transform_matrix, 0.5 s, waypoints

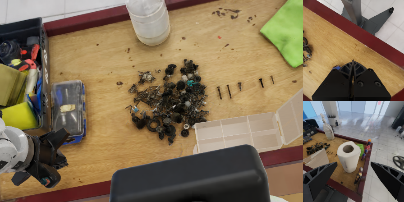R 262 -408 232, 76 31 -58, 39 -92 2, 89. L 273 285 45, 10 -17 -98, -53 83 -20, 1. Camera -3 -14 869, 42 9 -90, -13 -98 -16
right matrix: 0.525 0.392 0.756 0.262 0.237 -0.920 0.312 -0.408 0.818 0.016 -0.576 0.232; gripper: 0.089
left matrix: -0.843 -0.528 0.103 0.273 -0.538 0.825 -0.171 0.285 0.005 -0.200 -0.980 0.045; gripper: 0.001

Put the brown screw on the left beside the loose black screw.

left matrix: -0.105 -0.989 0.105 0.273 -0.980 0.086 -0.177 0.282 0.166 -0.121 -0.979 0.045; gripper: 0.000
